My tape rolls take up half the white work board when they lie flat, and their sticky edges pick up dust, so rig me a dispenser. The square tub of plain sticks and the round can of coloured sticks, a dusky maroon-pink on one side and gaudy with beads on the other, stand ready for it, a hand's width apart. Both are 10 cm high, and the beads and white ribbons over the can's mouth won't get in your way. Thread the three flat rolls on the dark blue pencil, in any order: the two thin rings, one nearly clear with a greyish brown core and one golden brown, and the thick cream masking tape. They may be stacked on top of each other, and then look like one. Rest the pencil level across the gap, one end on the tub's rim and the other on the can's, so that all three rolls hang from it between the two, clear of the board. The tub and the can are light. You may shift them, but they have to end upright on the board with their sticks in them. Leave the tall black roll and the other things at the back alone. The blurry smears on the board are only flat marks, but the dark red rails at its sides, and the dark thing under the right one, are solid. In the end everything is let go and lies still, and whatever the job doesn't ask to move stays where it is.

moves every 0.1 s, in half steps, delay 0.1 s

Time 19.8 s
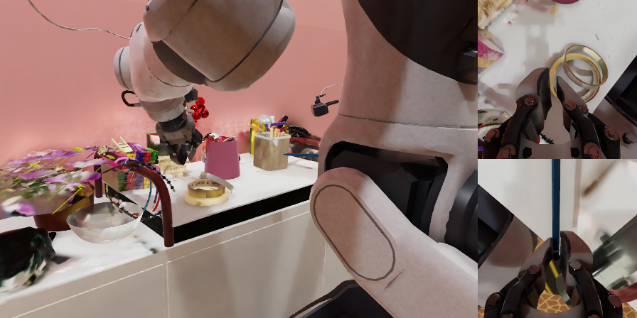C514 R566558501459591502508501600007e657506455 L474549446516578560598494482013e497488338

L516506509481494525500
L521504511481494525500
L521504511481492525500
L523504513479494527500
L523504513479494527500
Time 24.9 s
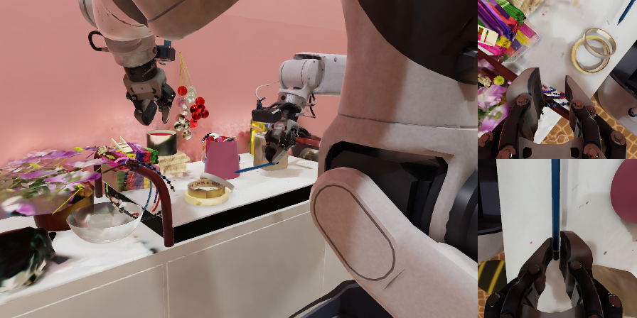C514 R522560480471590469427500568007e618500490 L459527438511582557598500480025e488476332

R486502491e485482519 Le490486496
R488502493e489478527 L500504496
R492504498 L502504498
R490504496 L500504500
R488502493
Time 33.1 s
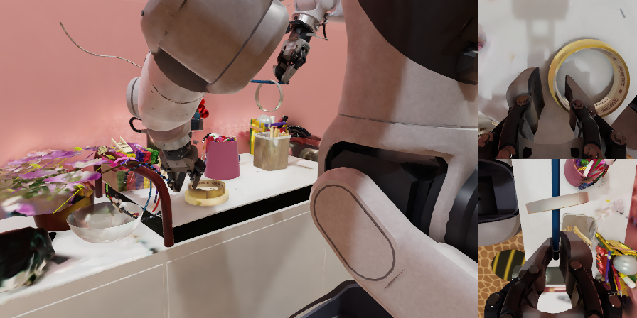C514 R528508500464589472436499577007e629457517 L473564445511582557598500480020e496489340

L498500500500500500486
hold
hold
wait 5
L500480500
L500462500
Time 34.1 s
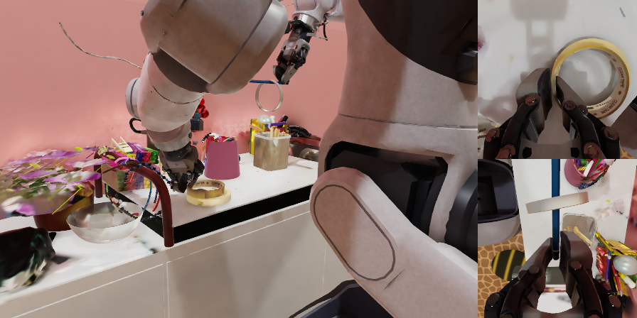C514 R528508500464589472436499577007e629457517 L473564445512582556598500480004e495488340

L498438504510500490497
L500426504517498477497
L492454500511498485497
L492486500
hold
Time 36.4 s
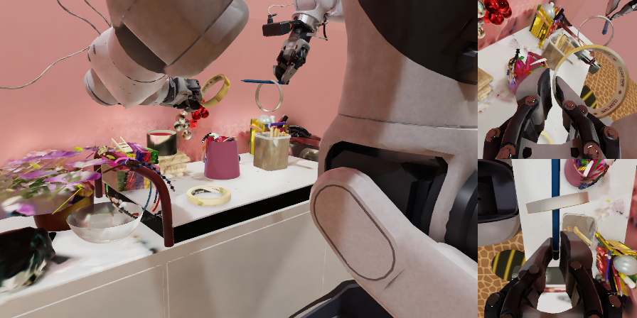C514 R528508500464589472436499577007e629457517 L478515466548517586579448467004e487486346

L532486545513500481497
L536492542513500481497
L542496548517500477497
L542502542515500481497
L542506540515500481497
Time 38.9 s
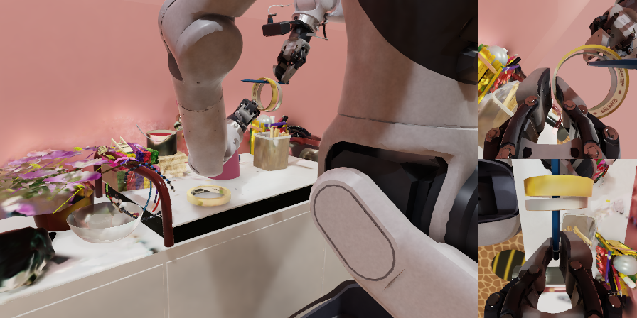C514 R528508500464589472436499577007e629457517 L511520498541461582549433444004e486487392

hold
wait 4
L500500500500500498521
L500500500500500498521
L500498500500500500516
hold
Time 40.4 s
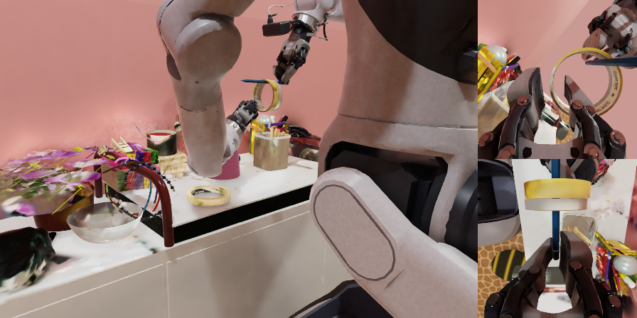C514 R528508500464589472436499577007e629457517 L510520496541461582549433444024e484486390

L450502452479502525500
L450498452477502529500
L458498454477504527500
L460500454477504527500
L458502452477502529500
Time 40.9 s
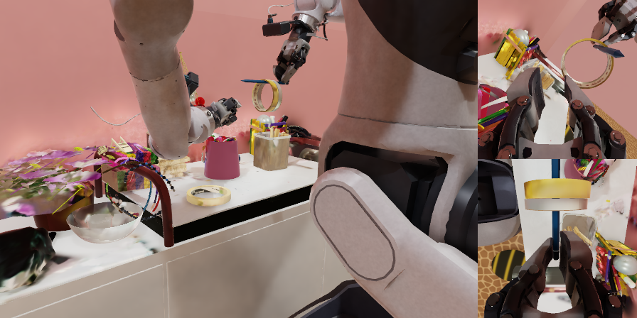C514 R528508500464589472436499577007e629457517 L497522485548487587563436456024e470473376

L462504450477502529500
L464506450477504529500
L464510450477504527500
L464510452477502527500
L466516450477500529500
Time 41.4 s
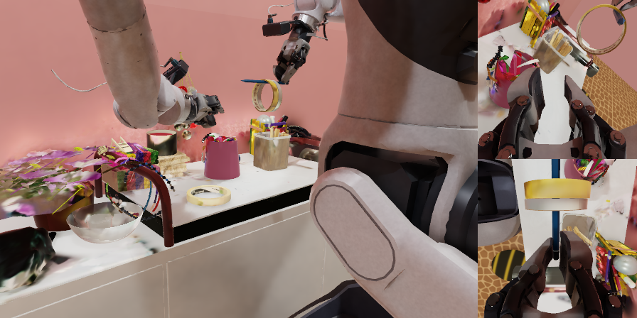C514 R528508500464589472436499577007e629457517 L487525472549519585578446467024e463458363

L468516450479502529500
L472522449477502529500
L472524451477502529500
L478528453477502527500
L478534455477502529500
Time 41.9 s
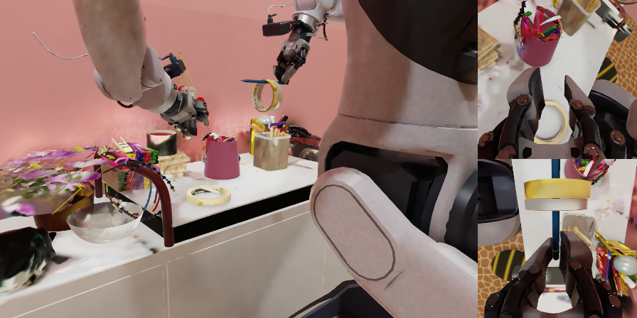C514 R528508500464589472436499577007e629457517 L479532459541549577590463476024e462448353

L484540457477504529500
L486544461477502527500
L488550467477502527500
L493548472479502525500
L499530486487502517500
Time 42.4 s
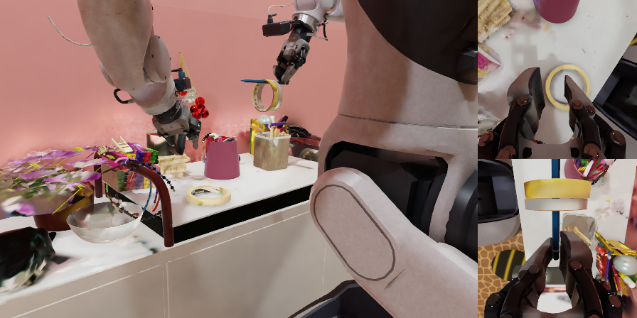C514 R528508500464589472436499577007e629457517 L474544449526573563596483480024e462445350

L502526492489502513500
L500530494489502515500
L502530496491502512500e500518508
L504524496492502510500e502516506
L502516498494500506500
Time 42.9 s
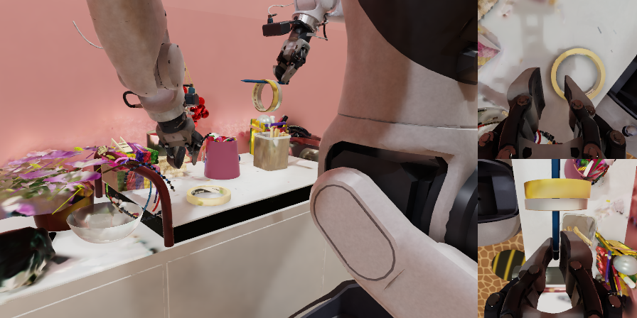C514 R528508500464589472436499577007e629457517 L473551446517582555598493480024e462447352

L502512500494500506500
L500514500494502506500
L504514502494502506500
L500516500494500506500
L500512500496500506500
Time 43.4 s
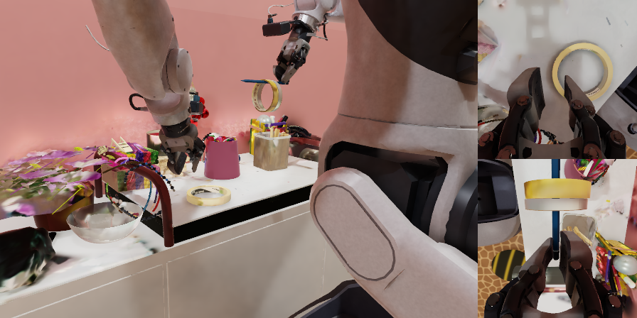C514 R528508500464589472436499577007e629457517 L473555446512586550598498480024e461449354

L500508500
hold
hold
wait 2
L500518498
L500534498
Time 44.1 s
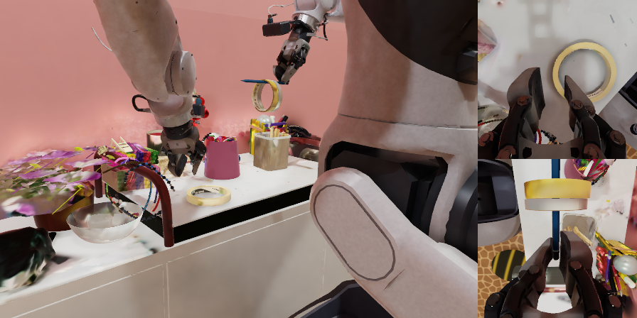C514 R528508500464589472436499577007e629457517 L473557446510586549598500480024e461450356

L500548496
L500554498
L500546498
L500534496
L498518498500500500476
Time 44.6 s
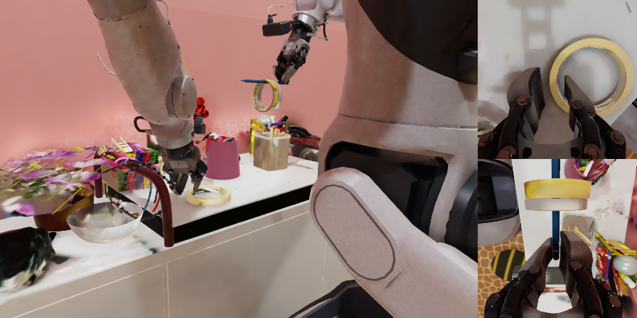C514 R528508500464589472436499577007e629457517 L474567446510586549598499480024e462455360

L498506498500502500476
L498500500500502500488
L498502500500500500488
L498500500500500500488
L498482500
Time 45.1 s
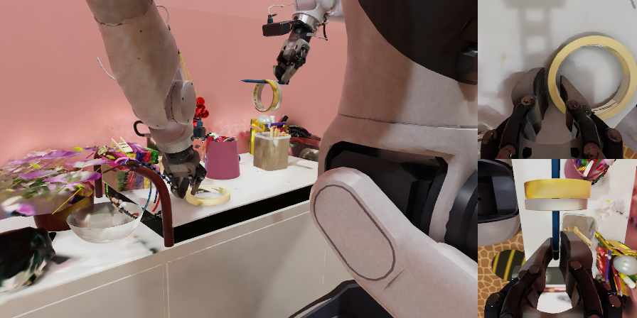C514 R528508500464589472436499577007e629457517 L474569445511586549598499479014e462456360

L498462500
L500438504510498490490
L502426508519498477490
L496452504513498485490
L494482504
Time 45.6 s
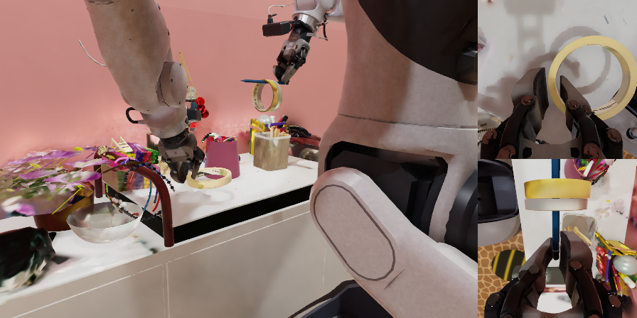C514 R528508500464589472436499577007e629457517 L474558445518582554598492480014e462451355

L502494506
L500496506
L500496506
L500496504
L500496504
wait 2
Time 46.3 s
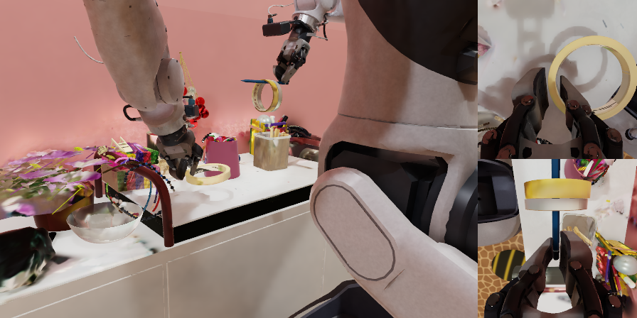C514 R528508500464589472436499577007e629457517 L474557445518581555598491480014e462450354

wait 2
L500484500504500492490
L498470500509498486490
L490450504515496479490
L492436504519496473490
L491430512521496473490
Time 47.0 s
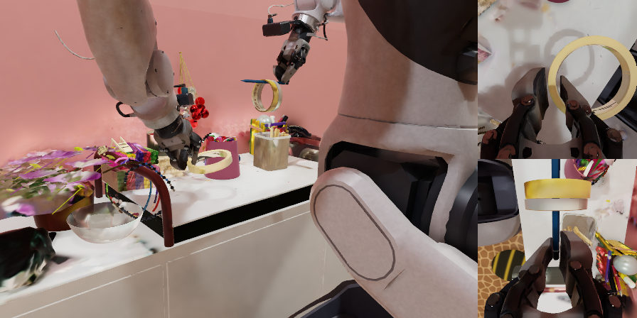C514 R528508500464589472436499577007e629457517 L475549446529573562596480480014e462448351

L491434516521496473490
L493436524521496471490
L493436528521496471490
L498440536521496471490
L502442544521498471490
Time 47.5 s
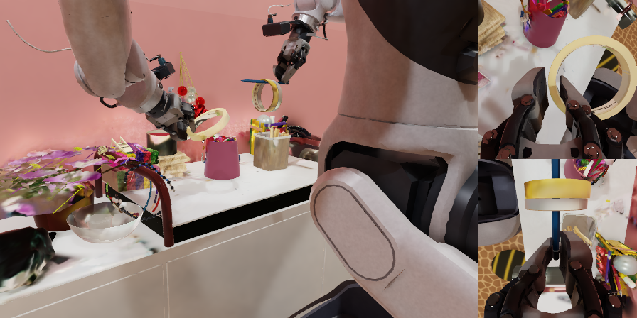C514 R528508500464589472436499577007e629457517 L474531452543550575588458477014e463447349

L510450550521498471490
L515454553521496471490
L525464555519498471490
L529470555519498471490
L522484537511498481490e505534520
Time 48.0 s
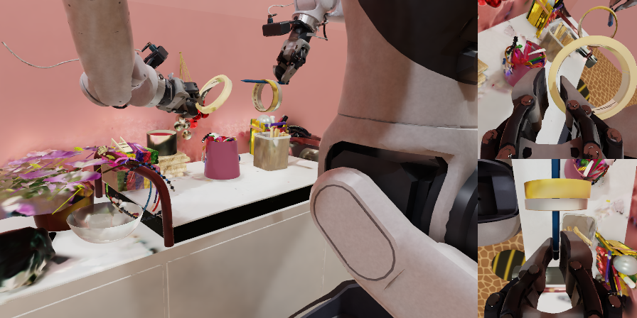C514 R528508500464589472436499577007e629457517 L478518466551521583575441469014e462452356

L528494537511498483490e509540522
L534490548517496477490
L536494538513500479490
L538502534511500479490
L542504542515496477490
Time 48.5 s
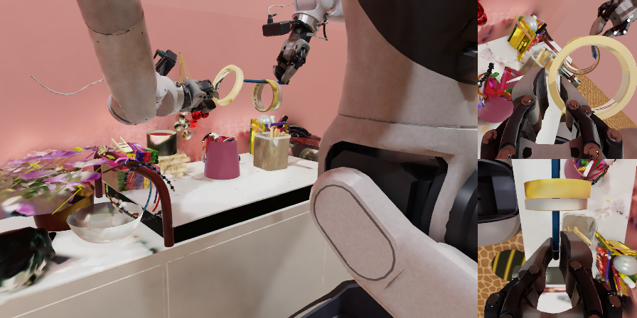C514 R528508500464589472436499577007e629457517 L486515476552502585564433462014e464462364

L544508536511498481490
L544516532511500479490
L546518538517498475490
L543520530513498481490
L535520524507498486490
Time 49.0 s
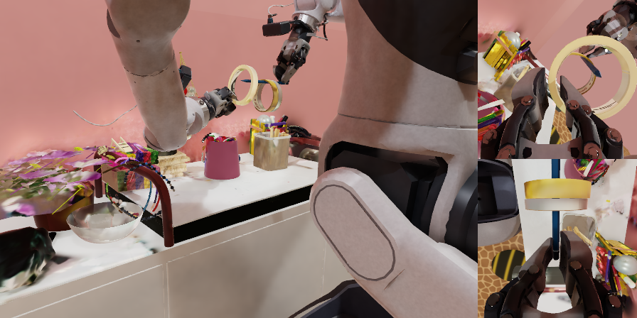C514 R528508500464589472436499577007e629457517 L498516486549480585551428454014e470474375

L527514525507498488490
L533514522507500488490
L525514517506500490490
L520516509502504496490
L518514507
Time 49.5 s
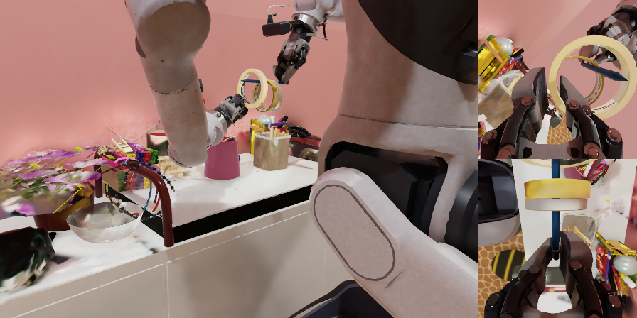C514 R528508500464589472436499577007e629457517 L504518491544470585545426450014e476479384

L516512507
L518510507
L514510507
L512508507
L512506507
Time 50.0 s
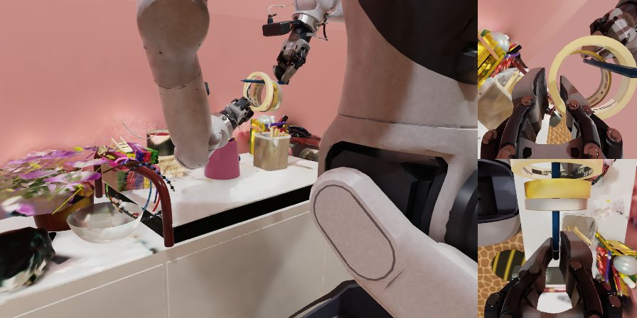C514 R528508500464589472436499577007e629457517 L507520494545470584544426449014e476477391

L508506506
L504506502
L502506498
L502504498
L502504498
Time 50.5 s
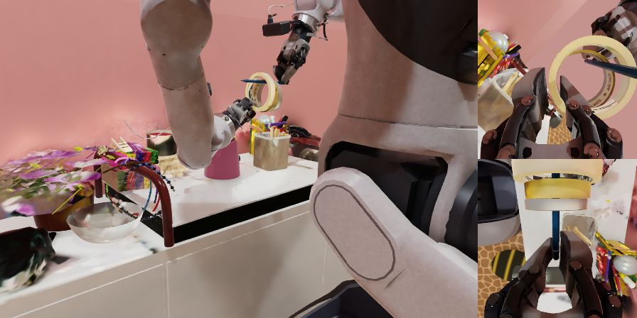C514 R528508500464589472436499577007e629457517 L509520495546470584544426449014e477478393

hold
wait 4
L500500500500500500519
L500500500500500500519
L500500500500500500515
hold
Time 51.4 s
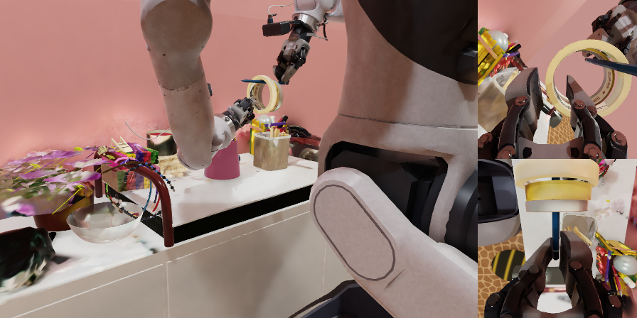C514 R528508500464589472436499577007e629457517 L509521494546470584544426449029e477478393

hold
hold
hold
L483500487
L467498472
L456498462499500514500
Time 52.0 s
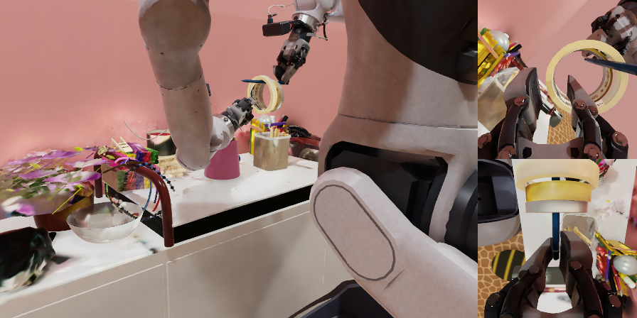C514 R528508500464589472436499577007e629457517 L506521493545470584544426450031e476476392

L462500460497504526500
R489510515500504498494 L460496462496500532500
R477522529500508498494e478492503 L466494466496500534500
R472542537502512496494e474500501 L472492467496500532500
R474552541504512496494 L477492471497500530500
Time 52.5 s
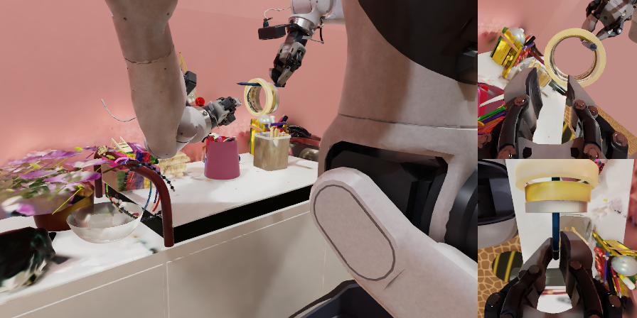C514 R525511503464589473439499579007e627457517 L497521483551485585561437452031e467466384

R477546529502510496494 L483492477497502522500e479460481
R485556521500508496494 L485492477497502522500e481460481
R485566519 L483494471497500526500
R493562512 L483494475497500522500
R496564506 L487492475497500522500
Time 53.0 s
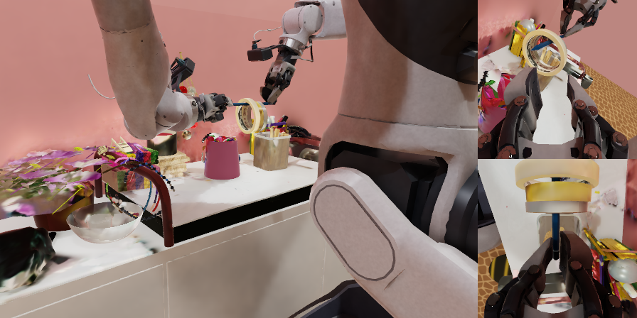C514 R520524510464590477444499583007e621461516 L492520476553500585574451454031e462456377

R496570504 L489492471497500526500
R500564502 L489492473499500520500
R502554500 L490490468497502524500
R500550498 L488490463496502532500
R502548496 L490482458496500534500
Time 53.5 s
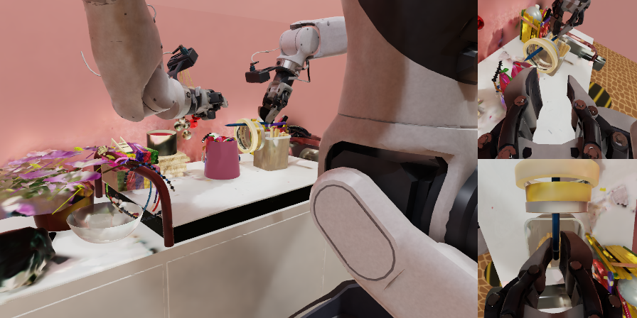C514 R519538512464590477444499583007e619466515 L489520469552515584583468455031e459448368

R502538496 L496482462498500532500
R500522498e498518492 L501484474499500520500
R500510498 L503484482499500514500
L503486482499500516500
L503484484499500516500
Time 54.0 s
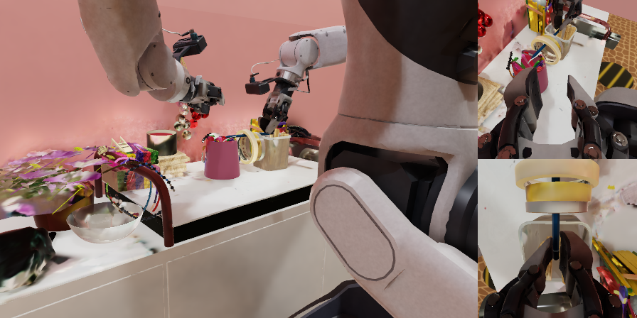C514 R520545511464590477444500583007e618470513 L488517461546529584589487456031e460440356

L503486486499500512500
L504488490500500510500
L504490492500500510500
L506488492498502510500
L506486492498502510500
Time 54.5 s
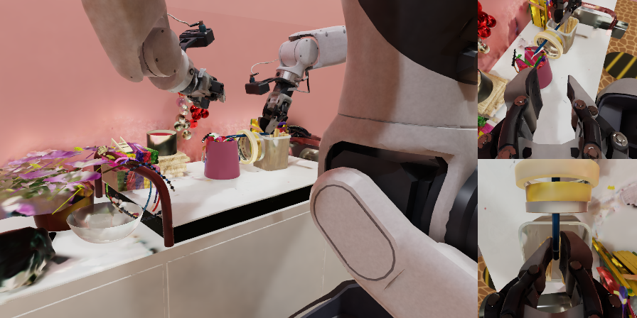C514 R520545511464590477444500583007e618470513 L489515458543535583590496456031e461436350

L504488496500500508500
L502494498
hold
hold
hold
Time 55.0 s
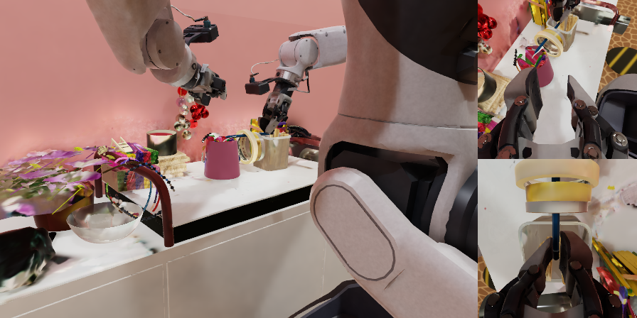C514 R520545511464590477444500583007e618470513 L489514457541537583590499456031e462435347

R500500500500502500517
R500500500500502500517
R502500500500502500513
hold
hold
hold
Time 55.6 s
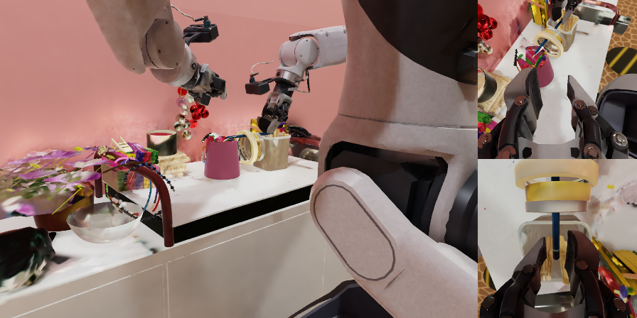C514 R520545511464591477445499584022e618470513 L489514457541537583590500456031e462435347

hold
R500484500
R500468500
R502442508
R509428514
R521414521
R529408525
